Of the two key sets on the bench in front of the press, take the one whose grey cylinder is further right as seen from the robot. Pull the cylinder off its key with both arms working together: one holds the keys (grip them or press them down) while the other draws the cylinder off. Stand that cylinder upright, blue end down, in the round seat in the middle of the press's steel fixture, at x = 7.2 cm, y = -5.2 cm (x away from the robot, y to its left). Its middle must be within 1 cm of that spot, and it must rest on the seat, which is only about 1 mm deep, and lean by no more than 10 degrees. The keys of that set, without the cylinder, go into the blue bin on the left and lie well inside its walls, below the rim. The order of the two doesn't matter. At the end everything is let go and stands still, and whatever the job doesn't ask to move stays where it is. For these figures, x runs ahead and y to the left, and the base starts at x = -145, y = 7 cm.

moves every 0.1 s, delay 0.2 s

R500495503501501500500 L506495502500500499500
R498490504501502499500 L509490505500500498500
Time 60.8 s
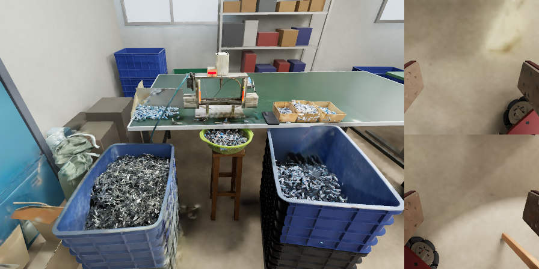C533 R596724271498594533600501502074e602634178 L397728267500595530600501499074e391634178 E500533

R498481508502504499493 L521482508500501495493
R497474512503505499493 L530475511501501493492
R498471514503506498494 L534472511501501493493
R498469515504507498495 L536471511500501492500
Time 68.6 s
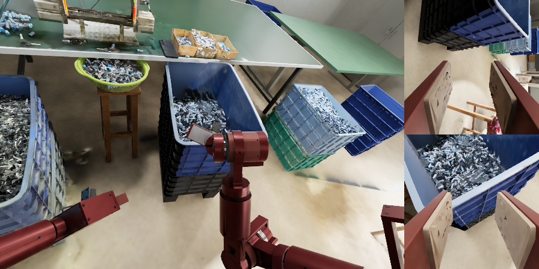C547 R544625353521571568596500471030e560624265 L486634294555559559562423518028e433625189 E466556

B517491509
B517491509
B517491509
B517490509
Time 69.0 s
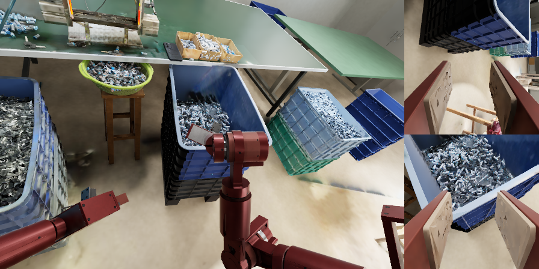C547 R544625353521571568596500471030e560624265 L486634294555559559562423518028e433625189 E466556

B518490509
B518490509
B518491508
B517491508
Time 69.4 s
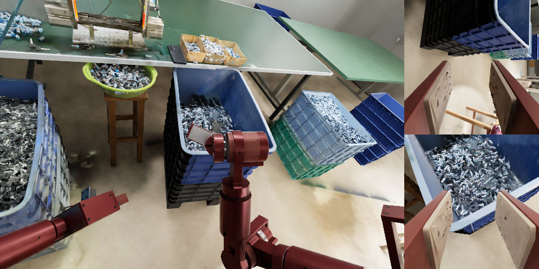C547 R544625353521571568596500471030e560624265 L486634294555559559562423518028e433625189 E466556

B517491509
B517491509
B517490509
B517490509
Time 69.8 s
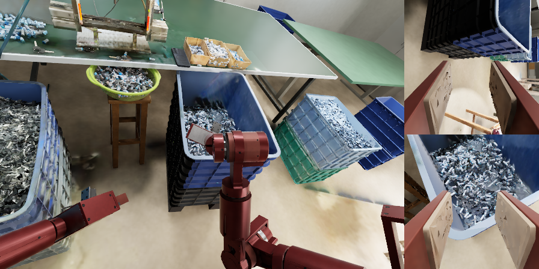C547 R544625353521571568596500471030e560624265 L486634294555559559562423518028e433625189 E466556

B517490508
B517491508
B518491509
B518491509
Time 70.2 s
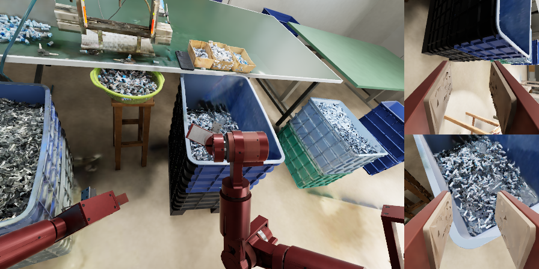C547 R544625353521571568596500471030e560624265 L486634294555559559562423518028e433625189 E466556

B518491509
B517490509
B517490509
B517490509
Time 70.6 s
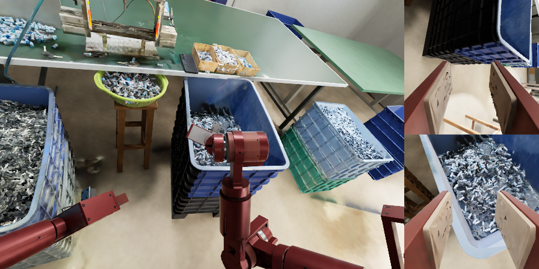C547 R544625353521571568596500471030e560624265 L486634294555559559562423518028e433625189 E466556

B517491509
B517491509
B517491508
B517491509
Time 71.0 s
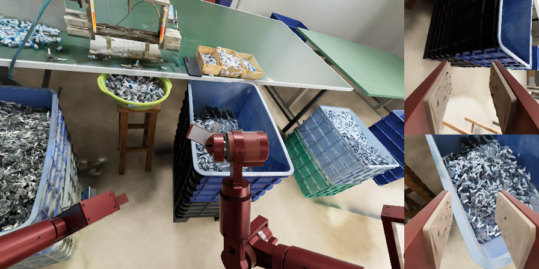C547 R544625353521571568596500471030e560624265 L486634294555559559562423519028e433625189 E466556

B518490509
B518490509
B518490509
B517490509
